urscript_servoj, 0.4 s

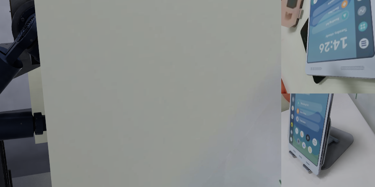R joints 49 -100 80 126 -20 -17 -155, 312 -431 137, 94 -1 -34, -11 -95 -29, 92. L joints -154 -108 -52 -123 0 115 -150, 327 337 63, 82 -23 -53, -58 -34 -74, 92. Camera -90 -1455 742, 28 88 -37, 95 -30 0
servoj([0.8598, -1.7531, 1.4019, 2.2063, -0.3511, -0.2951, -2.7103]) # right
rq_move(1) # right
servoj([-2.6882, -1.8905, -0.9098, -2.1454, 0.0048, 2.0032, -2.6219]) # left
rq_move(0) # left

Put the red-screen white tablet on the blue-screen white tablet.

servoj([0.8592, -1.7454, 1.4038, 2.2128, -0.3466, -0.2991, -2.7070]) # right
servoj([-2.6918, -1.8750, -0.9582, -2.1719, 0.0135, 2.0274, -2.5809]) # left
rq_move(1) # left
